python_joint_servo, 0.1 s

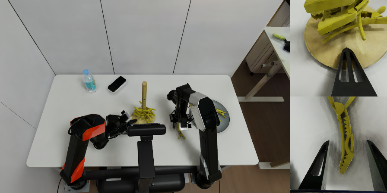R joints 24 121 -91 75 5 -160, 254 -209 17, -35 -2 -94, -3 100 -1, 45. L joints -43 118 -18 -82 -12 8, 285 36 15, 54 -76 -37, -82 -57 -2, 0. Camera -151 5 953, 54 -2 -84, -1 -100 2
right.servo_j([0.424, 2.107, -1.586, 1.313, 0.089, -2.787])
right.gripper.move(0.045)
left.servo_j([-0.757, 2.059, -0.312, -1.434, -0.207, 0.138])
left.gripper.move(0.000)

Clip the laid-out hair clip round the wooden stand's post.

right.servo_j([0.420, 2.099, -1.584, 1.299, 0.089, -2.793])
right.gripper.move(0.046)
left.servo_j([-0.754, 2.080, -0.298, -1.395, -0.206, 0.139])
